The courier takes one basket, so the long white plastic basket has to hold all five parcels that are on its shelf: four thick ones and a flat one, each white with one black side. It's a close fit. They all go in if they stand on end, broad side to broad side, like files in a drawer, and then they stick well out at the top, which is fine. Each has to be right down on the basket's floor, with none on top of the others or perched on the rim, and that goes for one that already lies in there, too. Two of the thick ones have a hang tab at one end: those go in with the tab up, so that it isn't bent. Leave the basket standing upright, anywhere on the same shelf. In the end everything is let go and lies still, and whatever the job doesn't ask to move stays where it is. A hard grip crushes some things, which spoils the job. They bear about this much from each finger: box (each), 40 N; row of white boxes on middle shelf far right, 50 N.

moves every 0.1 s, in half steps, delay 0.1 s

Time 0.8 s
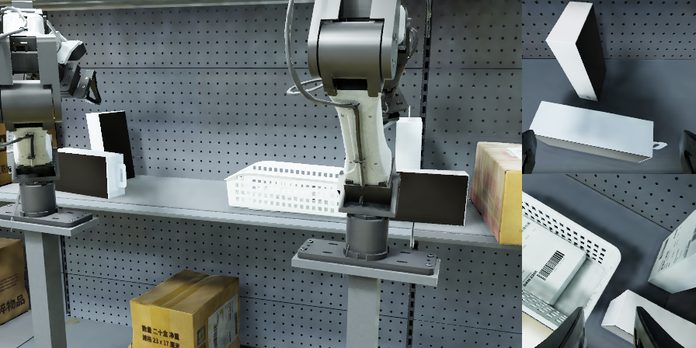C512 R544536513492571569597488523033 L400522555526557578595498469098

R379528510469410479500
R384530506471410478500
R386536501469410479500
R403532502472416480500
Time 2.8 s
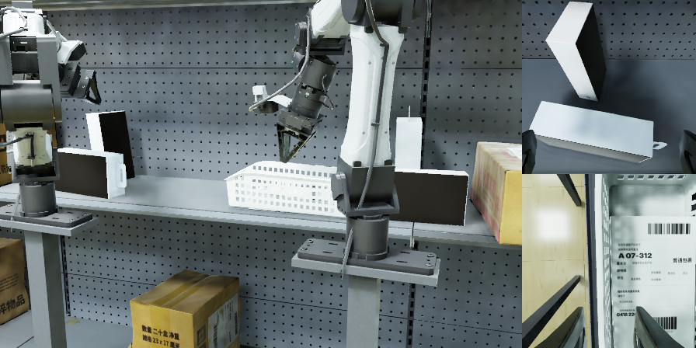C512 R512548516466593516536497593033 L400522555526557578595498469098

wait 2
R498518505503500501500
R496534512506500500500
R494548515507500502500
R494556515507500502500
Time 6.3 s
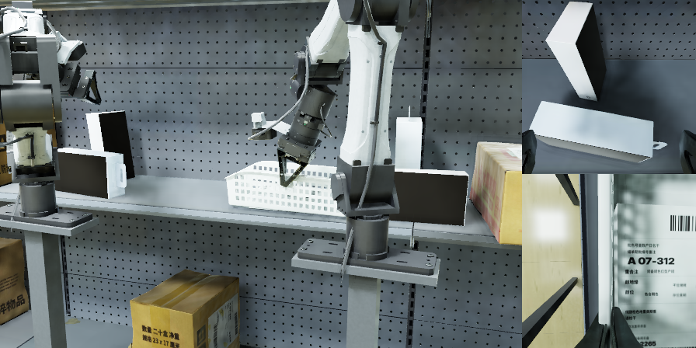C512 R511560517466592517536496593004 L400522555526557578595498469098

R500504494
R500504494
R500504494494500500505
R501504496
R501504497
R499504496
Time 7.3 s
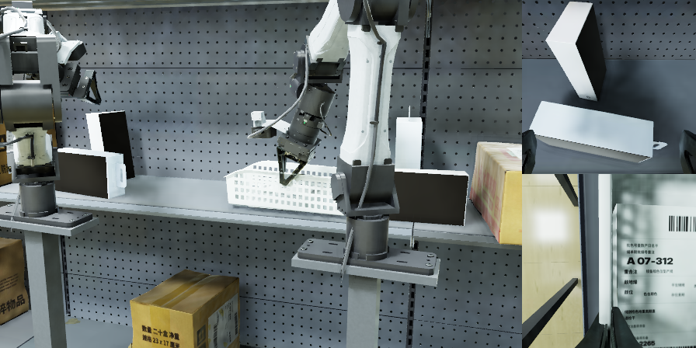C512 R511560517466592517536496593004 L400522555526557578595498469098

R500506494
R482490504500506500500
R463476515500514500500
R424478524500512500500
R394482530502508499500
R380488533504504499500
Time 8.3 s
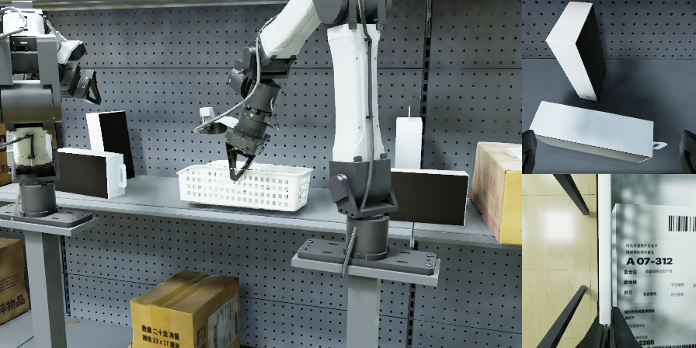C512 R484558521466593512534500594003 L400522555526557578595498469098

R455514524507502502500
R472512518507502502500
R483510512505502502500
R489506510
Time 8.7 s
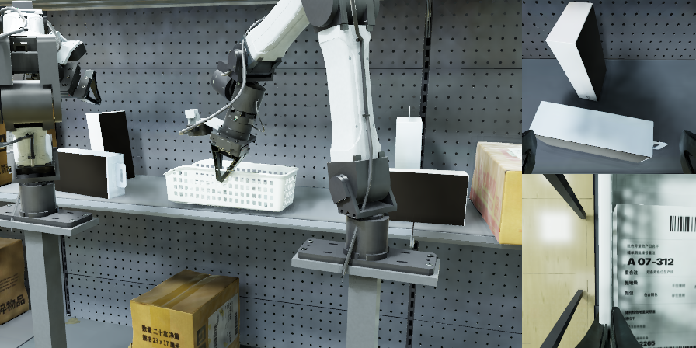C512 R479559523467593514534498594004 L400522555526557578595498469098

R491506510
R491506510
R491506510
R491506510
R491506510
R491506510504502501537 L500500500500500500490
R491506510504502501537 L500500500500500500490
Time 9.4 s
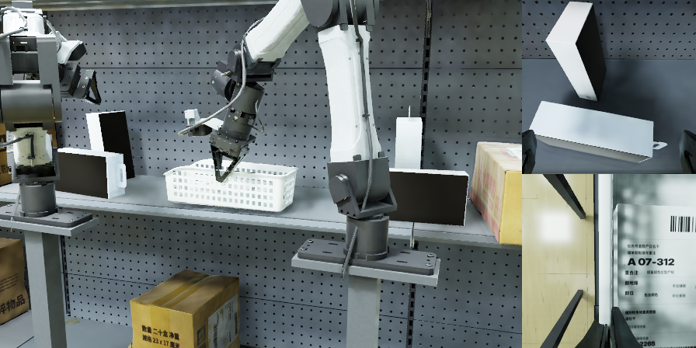C512 R479560523467593513534499594011 L400522555526557578595498469096

R491500511507502502522 L500500500500500500494
R490488514510500503500
R493486515511500502500
R494486513510500503500
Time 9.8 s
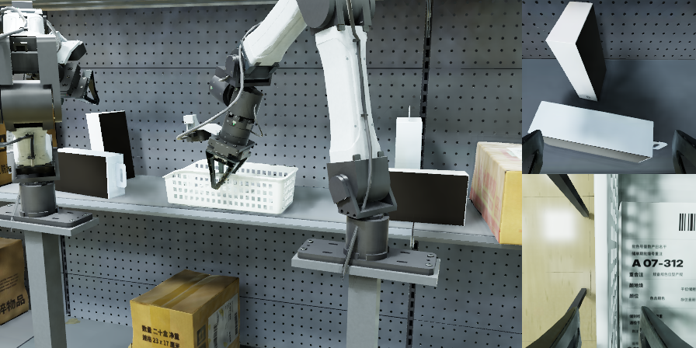C512 R478562523467594512535500594039 L400522555526557578595498469089

R510470499504500499500 L500510500491492499500
R526452483499500496500 L501518502483482495500
R531428485499506498500 L523526500475486494500
R530410496503514501500 L539528501471486491500
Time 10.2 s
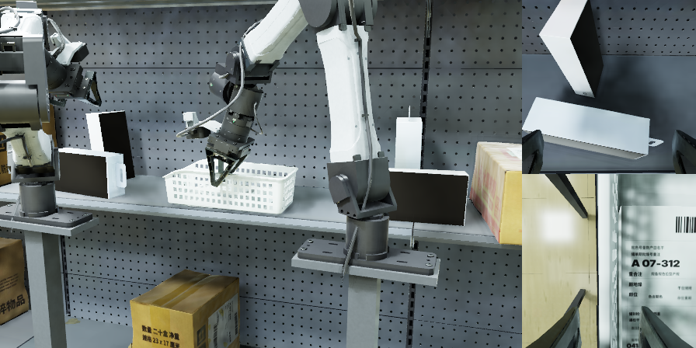C512 R478559522467594512535500594039 L402523554527560575595496469089

R532416500499538504500 L560530502469490490500
R537432496494560506500 L572530505466488488500
R547446477487580511500 L594530503464490489500
R552450467484590514500 L614530501463492490500
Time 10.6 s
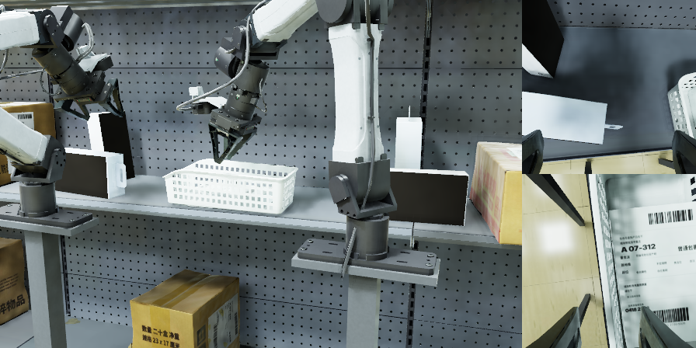C512 R480548521466592519549500587039 L416530552535573558592486463089

R560456458480592522500 L630528495463492492500
R558460461479592526500 L635526493465492491500
R563470468478588535500 L638526488464490493500
R563478474476582540500 L641528485463490496500
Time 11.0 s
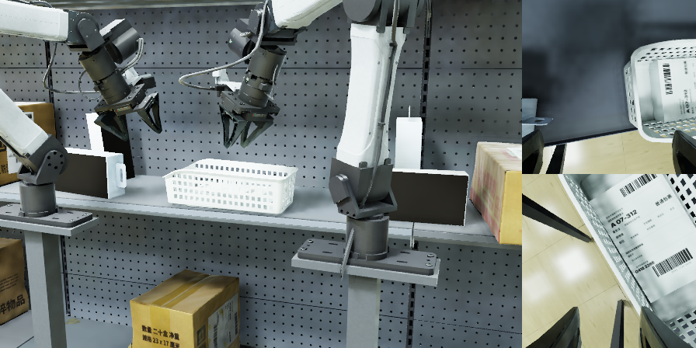C512 R487540515465590527580513559039 L438540547537587534589478460089

R569488485473572550500 L638530477460494499500
R566492494474560560500 L634534471454496503500
R575508510474548564500 L614534473452500508500
R580518517476538565500 L598536477450504515500
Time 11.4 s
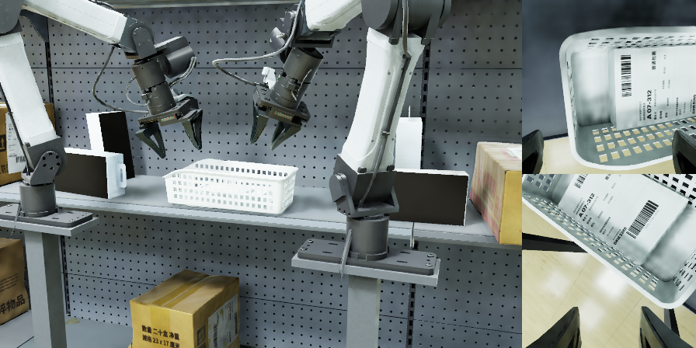C512 R500540513457585531590538520039 L459548543530594512590476465089

R583540537475530564500 L566528490460502514500
R583560550476524559500 L546520499470500510500
R559580554473516552500 L517506494481498507500
R537586551476512546500 L504498492487498505500
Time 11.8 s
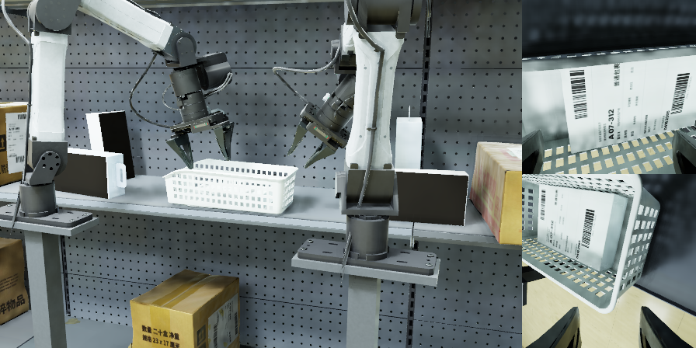C512 R517549519443576530577563486039 L472553544525597495591475468089

R509564537485504535500 L495498491491498505500
R497544528490502527500 L493498492493498505500
R498512524501500516500 L494498496495498504500
R501494521506500511500 L494500496495498504500
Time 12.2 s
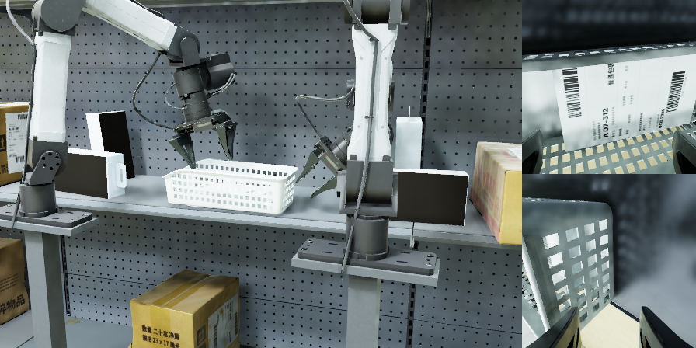C512 R520563523433571521565571472039 L472553543525597493591474468089

R501486516506500506500 L497500497495498504500
R503486514506500504500
R503488509504500505500
R503488509504500505500
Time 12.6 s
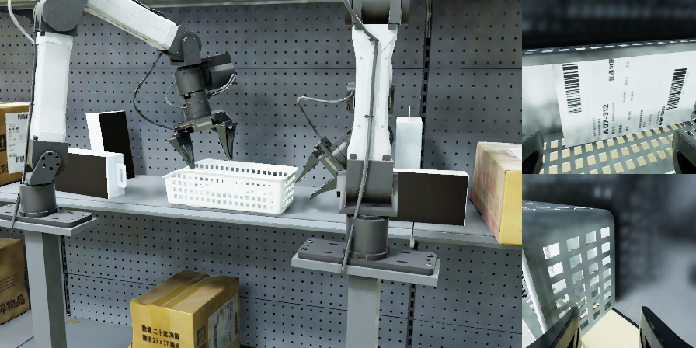C512 R520563524432569522564572473039 L472553543523597491592475469089

R502490506
R501496502
hold
R499502496
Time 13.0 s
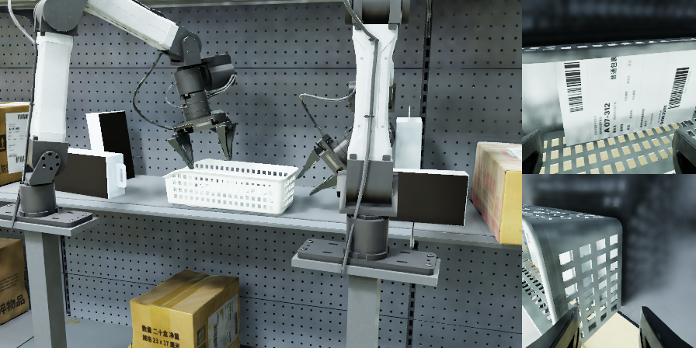C512 R520561526430568524563574474039 L472553543523597491592475470089

R499502496
hold
hold
hold
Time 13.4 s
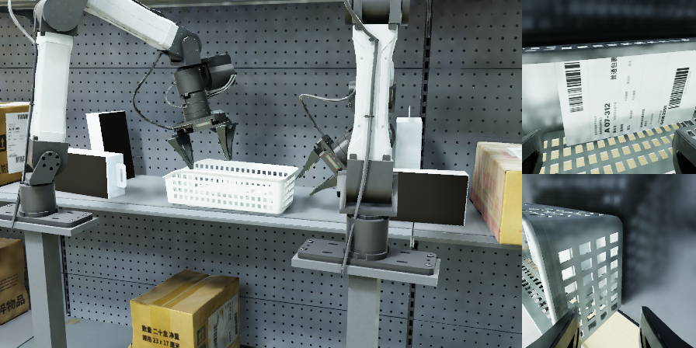C512 R520561525430568523563574474039 L472553543523597491592475470089

R494506506500502500495 L513516502502502495500
R488512513502506499495 L528530503506502492500
R480516515502506499490 L526550502504502492500
R472522512500506500490 L516566497
R465522502498502501490 L499570490499502503500
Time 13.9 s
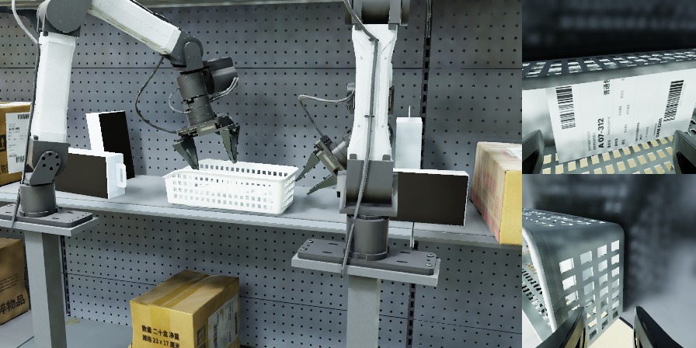C512 R519562527430567525562574474030 L474557544525596492592473470089

R463522498496500499490 L491566486498502505500
R475516496497502499490 L494544487
R487512498497502499490 L496526489
R496510499499504496491 L499514492
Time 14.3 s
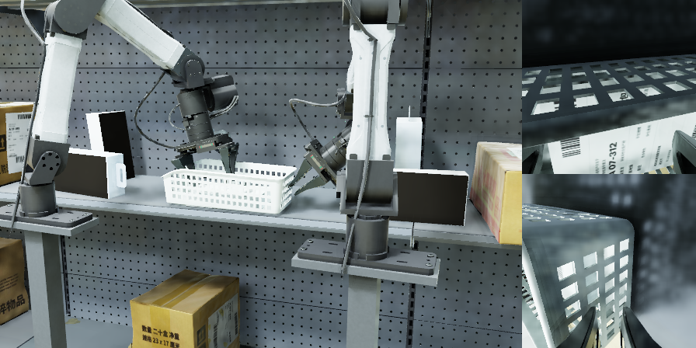C512 R514564527429567524561574474015 L473565544523597491592475470089

R496508499499502496493 L499512490
R496508499499502496495 L496512489
R497508497499502496495 L496512489
R499508498 L496510489
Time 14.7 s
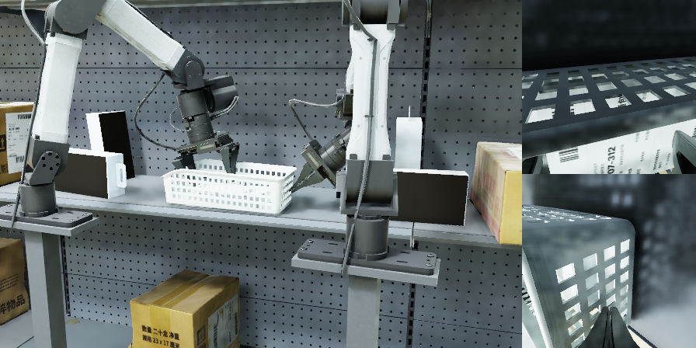C512 R514564527429567524561575474001 L474565544524597491592475470089

R501506497 L498506494
L499502498
hold
R501498502502500499505
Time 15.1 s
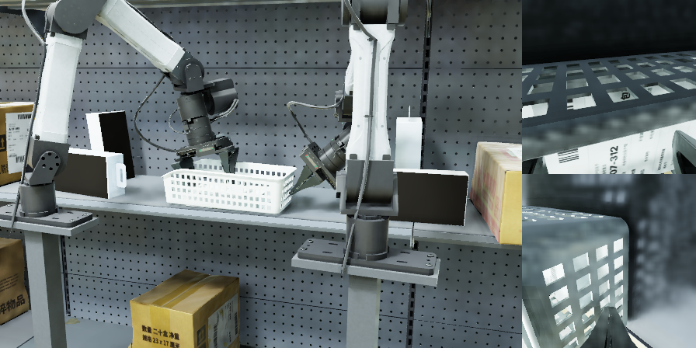C512 R513565527431568524562573472000 L473566542523597491592475470089

hold
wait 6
L517498494498500494500
L537494489496498489500
L550492485495498485500
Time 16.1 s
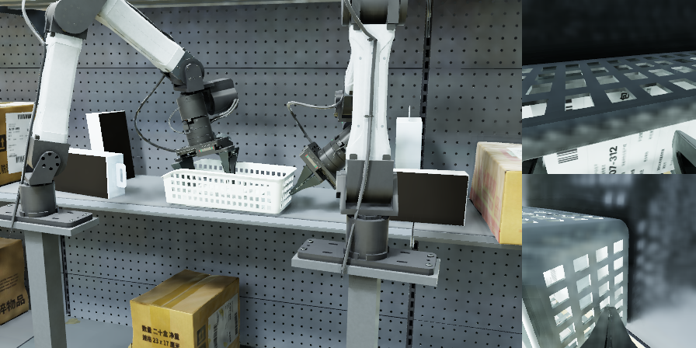C512 R514565527431568525562573473000 L474566542524597491592475470089

L558492484494498483500
L564490484493498481500
L569486485493500479500
L568484487495500479500
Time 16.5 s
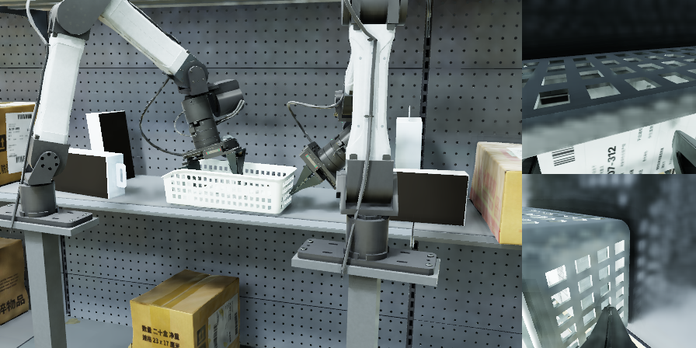C512 R514565527431568525562573473000 L479567539527596489591471471089

L561484487496502482500
L547484494497502486500
L535486498498500488500
L528486501499500490500
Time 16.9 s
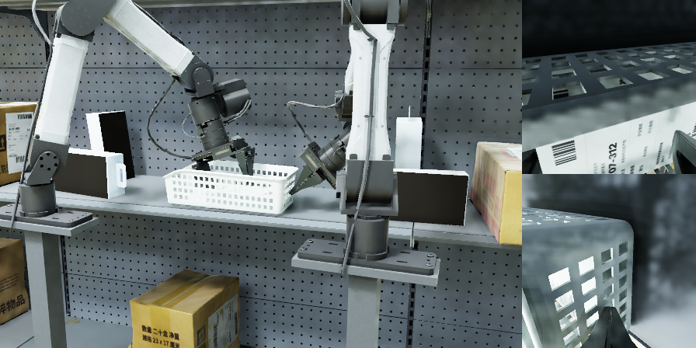C512 R514565527431568525562573473000 L484567537531594488589466470089

L526486502499500490500
L526486502499500490500
L526486502499502490500
L524486502499502490500
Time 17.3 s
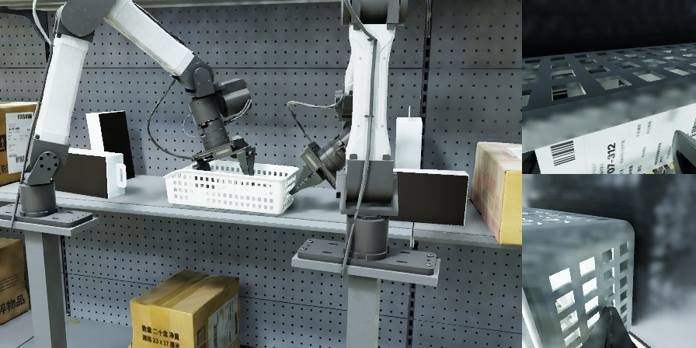C512 R514565527431568525562573473000 L484567537532594487590466471089

L522488503499502490500
L520488502499502492500
L519488500499502492500
L517488500499502492500
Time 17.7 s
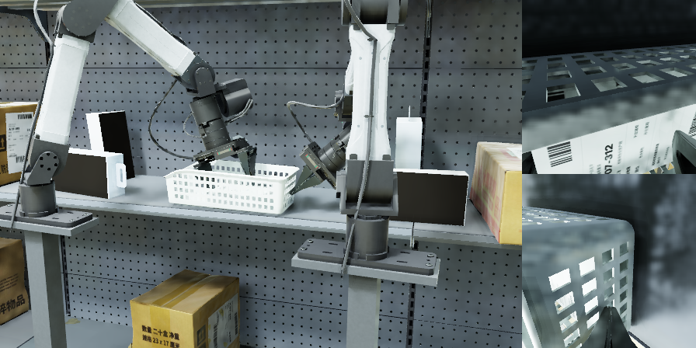C512 R514565527431568525562573472000 L485567538532594487589466471089

L515490499499502492500
R496498499 L515490499499502492500
R496498499 L515492499499502492500
R496498499 L512482498496502489500
R497498499 L511472496495502485500
R497498499 L511462496494502483500
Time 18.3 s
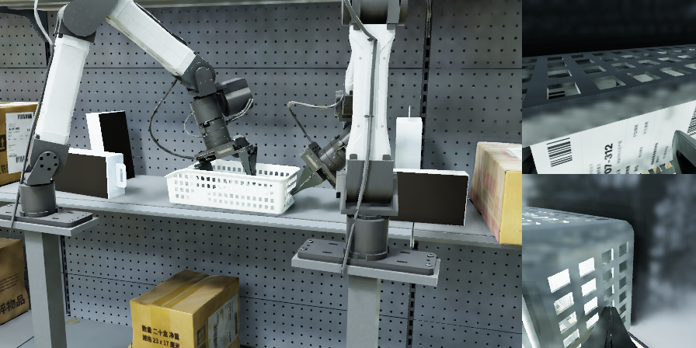C512 R514565527431568525563573472000 L485566538533594487589465472089

R496498499 L509456497495502480500
R496498499 L509446495497504478500
R496498499 L508440493495504474500
R496498499 L509432490493504473500
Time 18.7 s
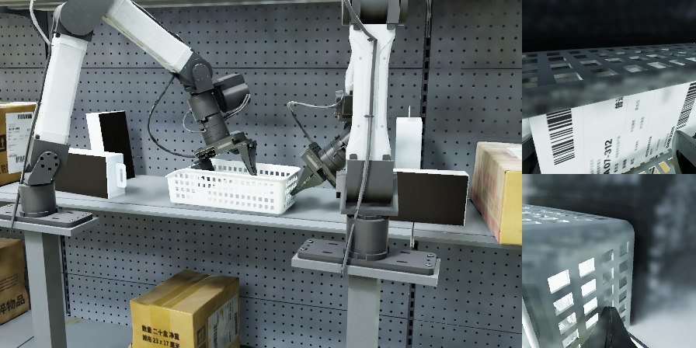C512 R514565527432569525563573472000 L486563538537591484588460474089

R496496499 L509430489491504469500
R496496499 L509428489491504467500
R496496499 L509426489491504467500
R494496500 L512428487490504465500
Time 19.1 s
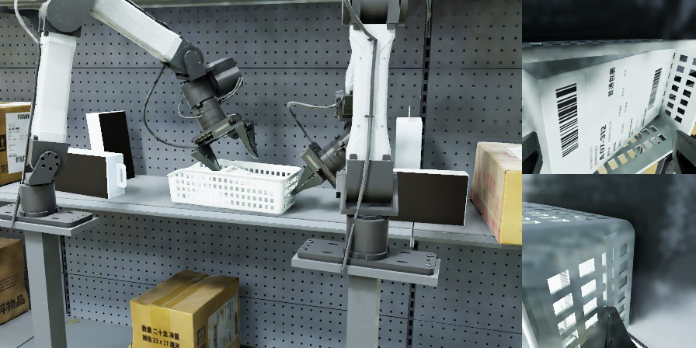C512 R514565527432569525563573472000 L487553539548585481582448476089

R494496500 L516432486490504465500
R494496500 L521434486490502465500
R494496500 L523438486490502465500
R494496500 L523446486489500468500
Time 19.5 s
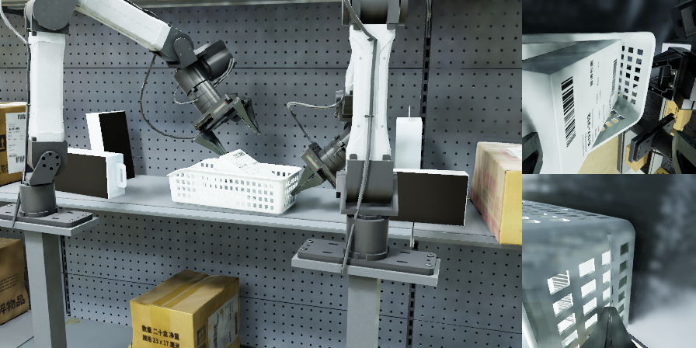C512 R514565527432569525563572472000 L490541538562575477572434478089

R494496500 L521456486490498470500
R494496500 L519472489491496480500
R494496500 L518486490493492492500
R496496501 L523492488494492500500
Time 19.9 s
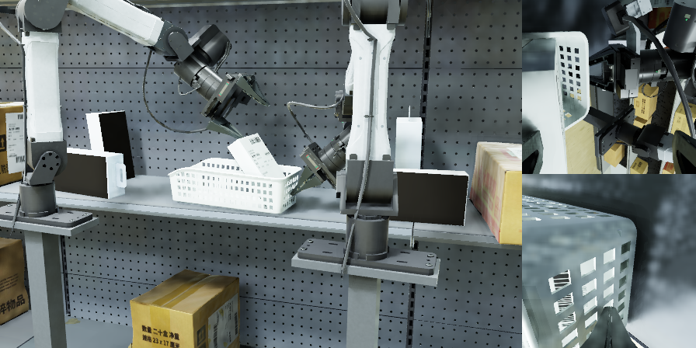C512 R514565527431569525563573472000 L496530536575560472556420480089

L529494486494492502500
L533498486495492504500
R505502502 L535510490496490506500
R507502502 L528524495495488510500
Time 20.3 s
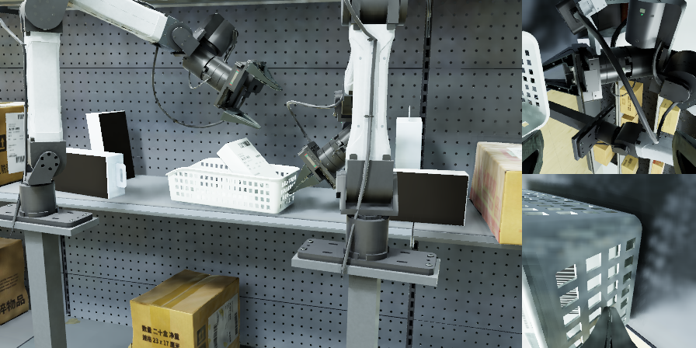C512 R513564526430567524561574473000 L504523532580552470548415480089

R507504502 L522528501498488511500
R507504502 L517532507498486511500
R507504502 L517532511499486511500
R507504502 L516536509499486511500
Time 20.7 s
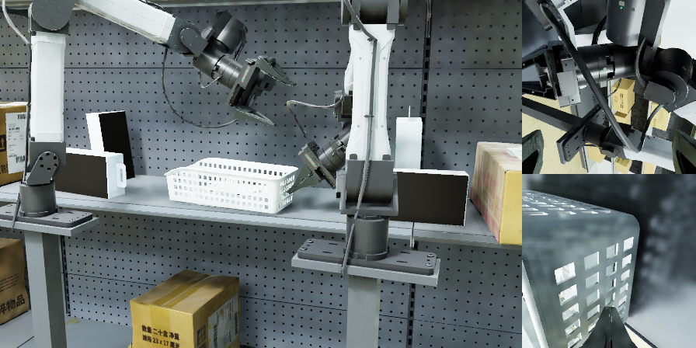C512 R513564526429566524561575474000 L509521529581548467545413482089

R507504502 L517536507500488513500
R507504502 L510526511499486509500
R505504502 L503516514498486507500
R504502501 L494508519498486505500
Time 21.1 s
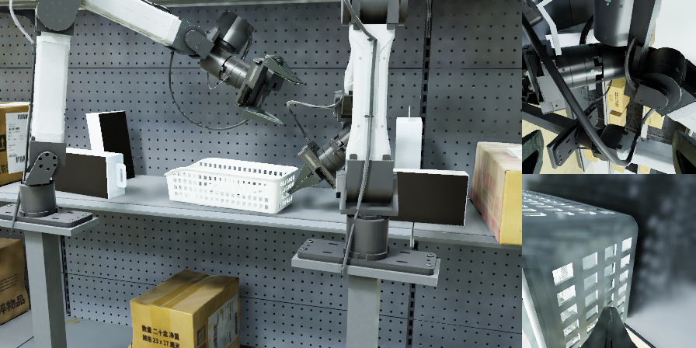C512 R513565526430567524562574473000 L513520527582545466542411483089

L489504518497486503500
L487502517497488503500
L482502517498488505500
L480508515498488507500
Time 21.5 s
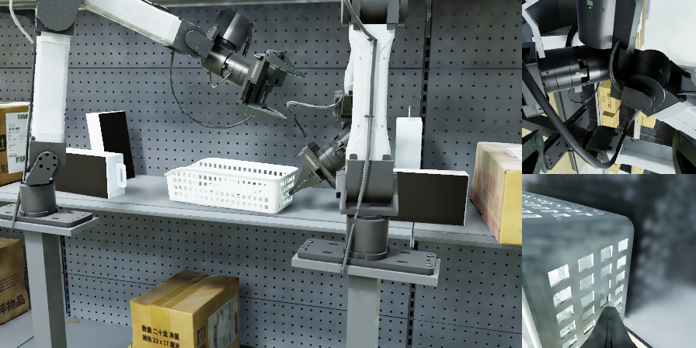C512 R513565526431568524562573473000 L515517527584541465538409485089

L480514515499486509500
L481518517501486510500
L479522520502486512500
L479526518500486513500
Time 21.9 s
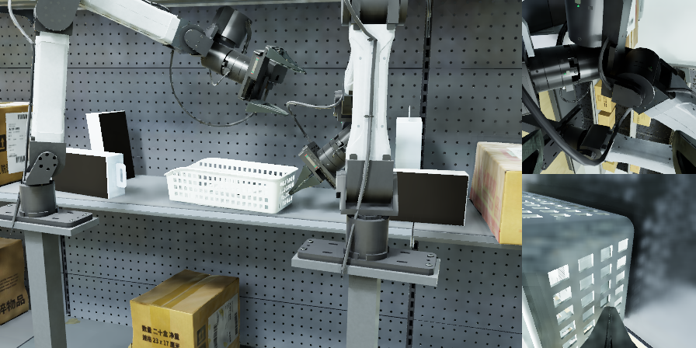C512 R513565526431568524562573473000 L515515527585539464536408486089

L479528518501486515500
L481530517501486515500
L485530518500488513500
L490528514499492511500
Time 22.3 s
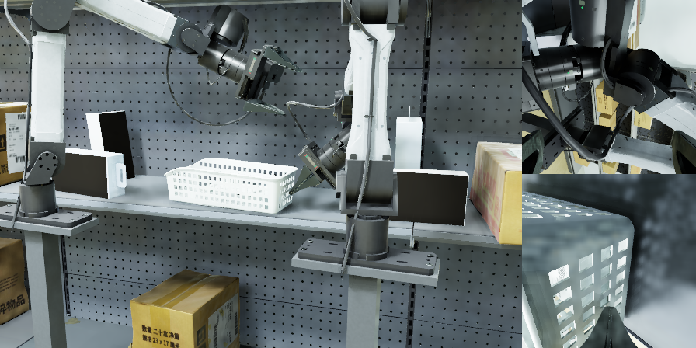C512 R513565526431568524562573473000 L513516527585540467538409486089

L494518508501496508500
L499508503
hold
L502496499
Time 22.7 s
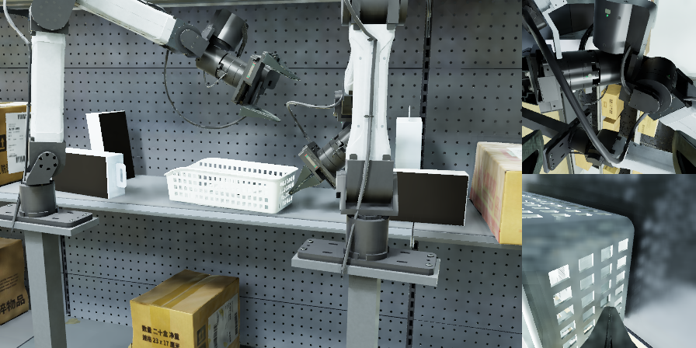C512 R513565526431568524562573473000 L512519529584545470543411488089

L504494499
L504494499
L504494499
L504494499
L504494499
